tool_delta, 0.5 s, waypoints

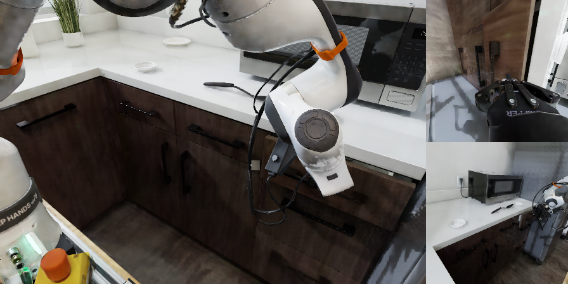R 301 471 595, 38 71 60, 41 -71 57, 0. Camera 398, 1 55 84, 100 -1 0

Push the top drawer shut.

R490519520502498500500
